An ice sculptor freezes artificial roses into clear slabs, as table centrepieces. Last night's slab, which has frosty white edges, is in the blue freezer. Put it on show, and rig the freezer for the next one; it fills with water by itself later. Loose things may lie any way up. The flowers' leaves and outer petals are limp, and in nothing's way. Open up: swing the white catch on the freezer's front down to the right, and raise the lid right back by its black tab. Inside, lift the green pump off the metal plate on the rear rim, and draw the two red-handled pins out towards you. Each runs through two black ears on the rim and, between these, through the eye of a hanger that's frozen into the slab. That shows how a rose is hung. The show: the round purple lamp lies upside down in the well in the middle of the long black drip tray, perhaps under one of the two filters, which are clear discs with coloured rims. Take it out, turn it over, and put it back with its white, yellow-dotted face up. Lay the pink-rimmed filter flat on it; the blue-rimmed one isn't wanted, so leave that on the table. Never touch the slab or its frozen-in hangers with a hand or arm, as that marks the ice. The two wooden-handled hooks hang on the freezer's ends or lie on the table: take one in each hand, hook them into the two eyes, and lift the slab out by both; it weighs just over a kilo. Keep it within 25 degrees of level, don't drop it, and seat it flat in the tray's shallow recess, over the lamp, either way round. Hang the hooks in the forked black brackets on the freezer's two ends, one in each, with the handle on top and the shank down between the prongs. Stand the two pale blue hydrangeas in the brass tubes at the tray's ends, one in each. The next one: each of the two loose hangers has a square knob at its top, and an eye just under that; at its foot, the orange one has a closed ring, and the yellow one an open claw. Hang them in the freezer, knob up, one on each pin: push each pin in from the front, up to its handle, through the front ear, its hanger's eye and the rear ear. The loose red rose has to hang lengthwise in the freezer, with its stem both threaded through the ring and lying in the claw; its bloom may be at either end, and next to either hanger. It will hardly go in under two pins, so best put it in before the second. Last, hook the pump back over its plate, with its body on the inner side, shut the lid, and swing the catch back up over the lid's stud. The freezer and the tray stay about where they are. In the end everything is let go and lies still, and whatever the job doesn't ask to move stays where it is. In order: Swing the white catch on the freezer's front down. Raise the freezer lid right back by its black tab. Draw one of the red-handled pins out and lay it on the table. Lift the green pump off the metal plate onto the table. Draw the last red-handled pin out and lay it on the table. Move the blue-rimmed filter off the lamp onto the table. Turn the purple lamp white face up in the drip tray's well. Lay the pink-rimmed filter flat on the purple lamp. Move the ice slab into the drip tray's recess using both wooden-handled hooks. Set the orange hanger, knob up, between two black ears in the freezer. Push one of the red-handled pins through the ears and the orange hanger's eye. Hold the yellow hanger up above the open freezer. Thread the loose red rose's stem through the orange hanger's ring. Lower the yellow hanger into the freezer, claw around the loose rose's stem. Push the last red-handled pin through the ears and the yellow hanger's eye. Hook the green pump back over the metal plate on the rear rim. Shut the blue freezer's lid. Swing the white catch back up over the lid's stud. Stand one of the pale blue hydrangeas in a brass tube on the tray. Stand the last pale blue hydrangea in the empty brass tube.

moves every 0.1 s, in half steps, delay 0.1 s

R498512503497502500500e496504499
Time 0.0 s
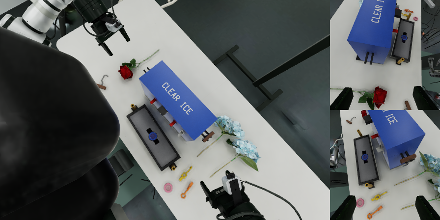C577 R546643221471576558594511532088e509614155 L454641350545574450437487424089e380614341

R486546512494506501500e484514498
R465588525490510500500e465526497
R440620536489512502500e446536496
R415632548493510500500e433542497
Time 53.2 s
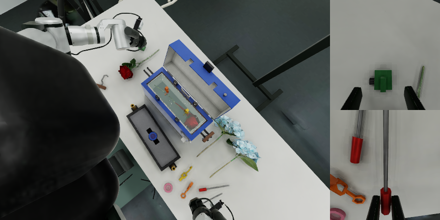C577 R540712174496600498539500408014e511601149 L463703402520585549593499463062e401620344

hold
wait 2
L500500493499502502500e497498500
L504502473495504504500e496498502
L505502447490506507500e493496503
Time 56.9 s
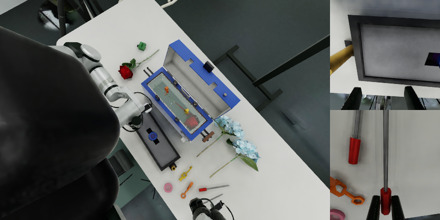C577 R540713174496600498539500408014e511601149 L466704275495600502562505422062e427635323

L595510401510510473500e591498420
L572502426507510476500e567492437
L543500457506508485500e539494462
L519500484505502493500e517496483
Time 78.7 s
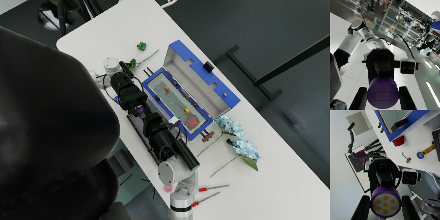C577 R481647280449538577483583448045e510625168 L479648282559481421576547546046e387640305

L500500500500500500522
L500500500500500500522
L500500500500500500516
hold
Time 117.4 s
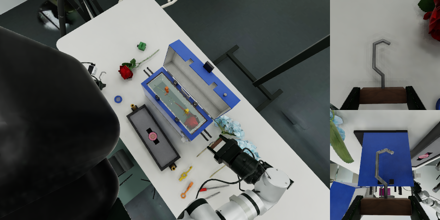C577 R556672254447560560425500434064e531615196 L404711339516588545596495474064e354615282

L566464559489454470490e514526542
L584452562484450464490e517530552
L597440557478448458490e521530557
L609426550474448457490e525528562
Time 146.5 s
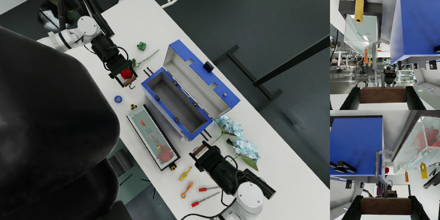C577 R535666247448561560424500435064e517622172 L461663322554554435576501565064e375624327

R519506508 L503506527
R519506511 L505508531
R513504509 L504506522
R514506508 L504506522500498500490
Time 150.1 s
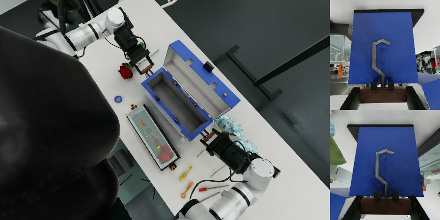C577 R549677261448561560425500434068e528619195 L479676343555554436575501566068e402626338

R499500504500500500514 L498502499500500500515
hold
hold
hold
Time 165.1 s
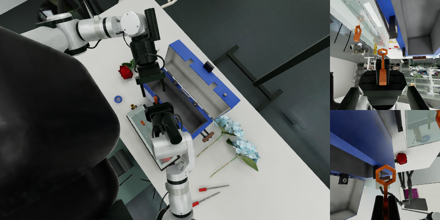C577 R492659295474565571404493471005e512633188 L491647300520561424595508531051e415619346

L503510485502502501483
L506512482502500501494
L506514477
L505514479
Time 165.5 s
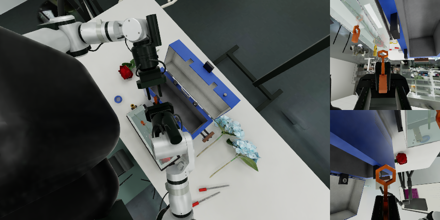C577 R492659295474565571404493471005e512633188 L492649298519562424595509531035e416620345

L504516481
L504516481
L502508487500500500471
L499502494500500500471
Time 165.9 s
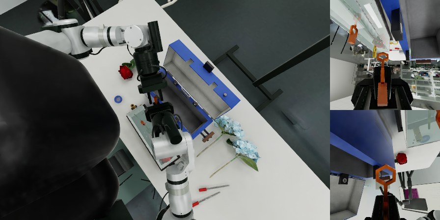C577 R492659295474565571404493471005e512633188 L492652294519562424595509531024e417621344

L498502499500500500483
L500502500500500500495
L500502500500500500495
L500502500500500500495
R500498500500500500522
R500498500500500500522
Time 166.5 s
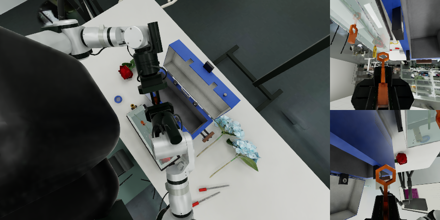C577 R492659295474565571404493471009e512633188 L492652294519562424595508531012e417622344

R500500500500500500517
hold
hold
hold
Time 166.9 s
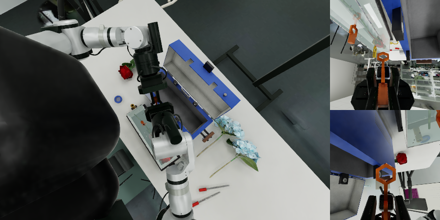C577 R492659295474565571404494471026e512632187 L492652294519562424595508531012e417622344

hold
R500492493
R503486485
R504490488
R505492489
R504488488
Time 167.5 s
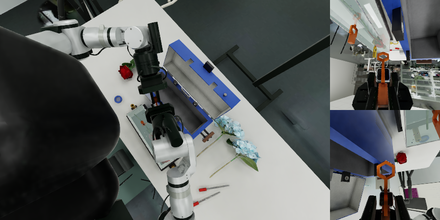C577 R492657293474565571404494471026e513631186 L492652294519562424595508531012e417622344

R504488488
R502490487
R502490487
R504492488
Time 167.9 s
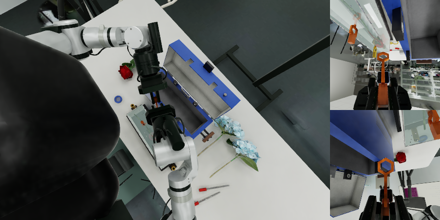C577 R493655291474565571404494471026e514630184 L492652294519562424595508531012e417622344

R504494491
R502492494497500500510
R501490496500500500510
R501488498501500498505
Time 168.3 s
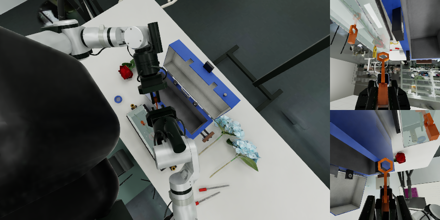C577 R494653289474566571404493472032e515629183 L492652294519562424595508531012e417622344

R501490496
R500492497
R501492498
R500494500
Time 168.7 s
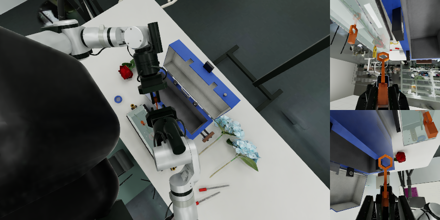C577 R494652288475566571404494472035e515629182 L492652294519562424595508531012e417622344

R501486496 L500488500
R502476494 L500476500
R503482495 L500478500
R501492498 L500490500
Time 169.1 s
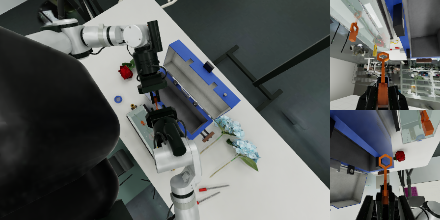C577 R494649287475566571404494472035e516628182 L492650294519562424595509531012e417621344

hold
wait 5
R501504498500498500500e501498498
R507514490497494493500e505494493
R513528478495488487500e508488486
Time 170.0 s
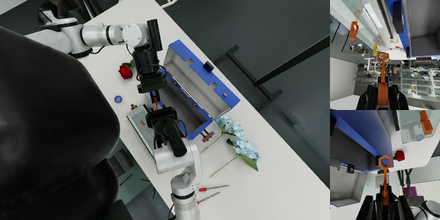C577 R494649287474566571405495470035e517627181 L492649294519562424595508531012e417621344

R517540466491484481500e511482478
R524552453488480479500e512476472
R529558445486474475500e513470468
R535562434484470474500e514466466
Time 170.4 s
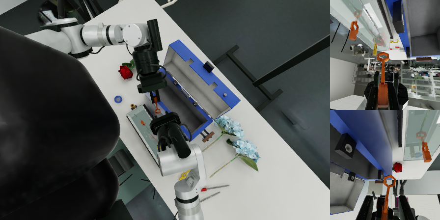C577 R499658278476575561411508455035e519622176 L492649294519562424595508531012e417621345

R538562426484468474500e514462463
R541562418482468473500e513458460
R541560411481466475500e514454463
R540554408482464477500e513454465
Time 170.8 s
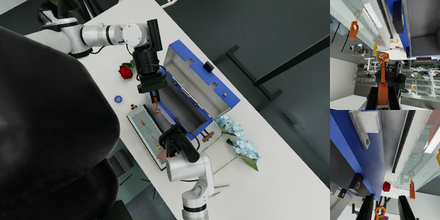C577 R506669265478584549426517436035e522615170 L492649294519562424595508531012e417621345

R542548410482466480500e510454468
R540540413483468483500e508456471
R536534418484470484500e507458476
R532526427485474487500e505462479
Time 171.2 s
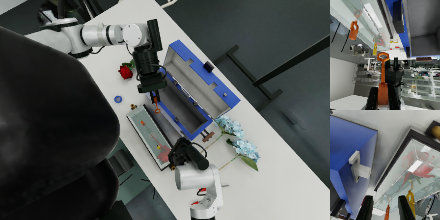C577 R515678246481593532450518415035e524606164 L492649294519562424595508531012e417621345

R527520438487480491500e504468483
R519514452492484494500e502476487
R512508469495492497500e500486490
R503504485e500494497
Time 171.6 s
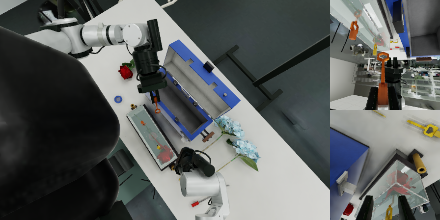C577 R519681237482595524461516409035e525601161 L492649294519562424595508531012e417621345

R501502496
hold
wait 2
R502506497500498500500e500500500
R510514490498494499500e500502500
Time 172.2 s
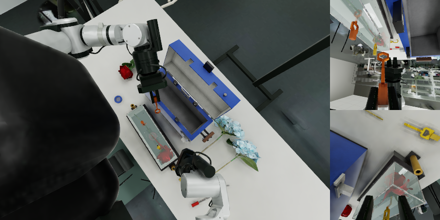C577 R519681236482596523462515409035e525600161 L492649294519562424595508531012e417621345

R519526479497490498500e500502500
R528538471498488496500e500502500
R535550461496484495500e500502500
R543556447493482493500e500502500
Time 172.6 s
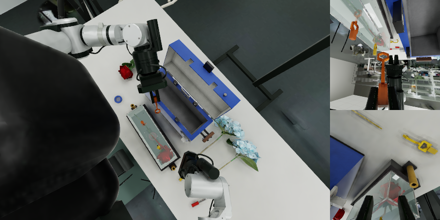C577 R525688230483597520472515405035e525600161 L492649294519562424595508531012e417621345

R549560437493480493500e500502500
R552560427491478491500e498502499
R553560418490476490500e498502499
R553556415490476490500e498502499
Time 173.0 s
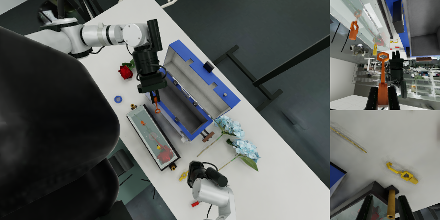C577 R535701216487598512490511401035e524601161 L492649294519562424595508531012e417621345

R551550411488476489500e498500499
R547542413490476490500e498500499
R542534420490478490500e498500499
R535526429490484493500e500500500
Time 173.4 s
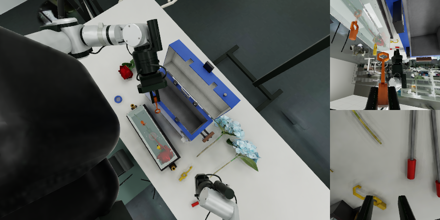C577 R544709201492600504506505400035e524601161 L492649294519562424595508531012e417621345

R525518447492488494500e500500500
R518510468495492497500e500500500
R506504487e500500500
hold
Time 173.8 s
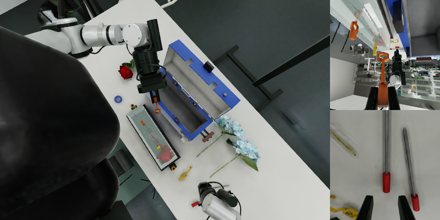C577 R549712191495600499514499401035e524601161 L492649294519562424595508531012e417621345

hold
hold
hold
L510502500504500501490e512498501
L534508500518496506490e540490502
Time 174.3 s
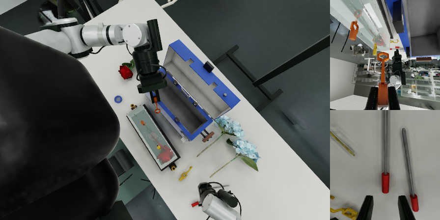C577 R549712191495600499514499401035e524601161 L493649294519563424595508531012e418620345

L566512500534490507490e573480500
L589506502544486504490e594468498
L597494505546484501490e597460495
L586486507540484496490e583460493
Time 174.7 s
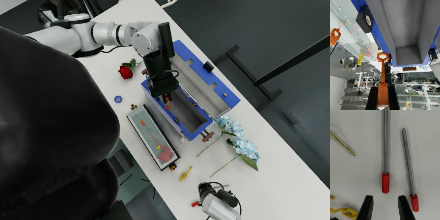C577 R549712191495600499514500401035e524601161 L507651295523580444591503542012e431616345

L557486503526490494490e553472494
L523496502511496498490e522488496
L504502501
L500504500
